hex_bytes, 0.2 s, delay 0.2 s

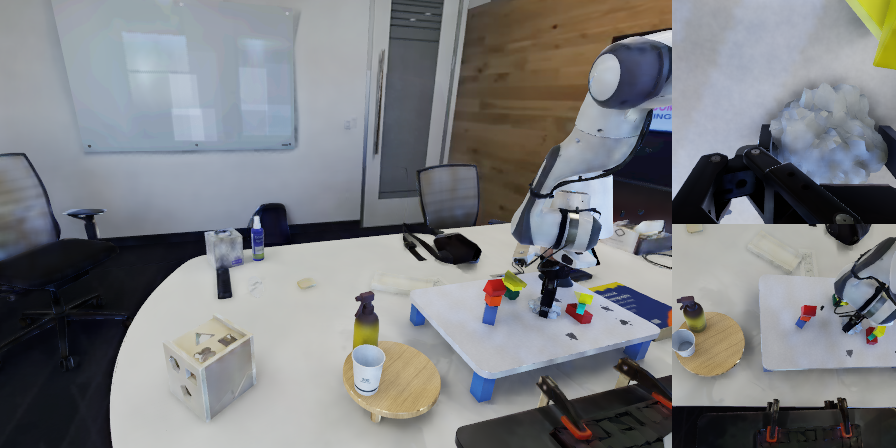R 610 554 856, 0 100 -1, 54 0 84, 77. Camera 662, 1 34 94, 100 -3 0

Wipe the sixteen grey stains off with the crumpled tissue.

7EE84D80C81180578C941
